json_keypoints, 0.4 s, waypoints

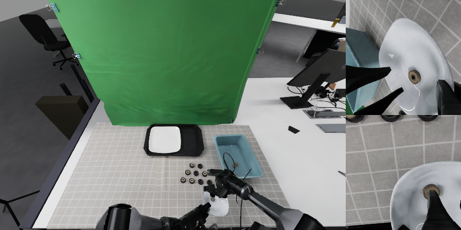R 168 -178 100, -2 -1 -100, -10 -99 2, 29. L 106 -123 82, 40 -63 -67, -38 55 -74, 3. Camera -48 33 923, 69 1 -72, 0 -100 -2
{"right": {"points": [170.3, -176.6, 219.6, 170.6, -154.2, 99.3, 165.6, -202.5, 100.1]}, "left": {"points": [58.8, -47.2, 161.7, 101.9, -116.5, 73.0, 110.7, -129.4, 90.4]}}

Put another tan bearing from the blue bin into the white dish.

{"right": {"points": [279.2, -281.8, 244.0, 292.7, -262.3, 123.9, 265.9, -301.9, 124.0]}, "left": {"points": [58.9, -47.3, 162.1, 102.6, -117.5, 74.6, 110.1, -128.5, 89.5]}}
